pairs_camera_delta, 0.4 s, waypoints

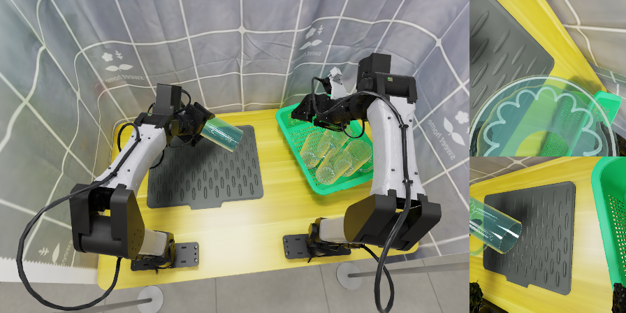R 194 -104 688, -55 4 83, 83 15 54, 88. L -89 -99 796, 48 -11 87, 48 -80 -36, 72. Camera 839, 0 -45 -89

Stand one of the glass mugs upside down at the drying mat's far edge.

R: position x=+106 y=+31 z=+20 rotation rx=-24.5 ry=+23.2 rz=+39.3 grip=-1 | L: position x=+22 y=-58 z=+18 rotation rx=+29.5 ry=-26.7 rz=+27.0 grip=-12
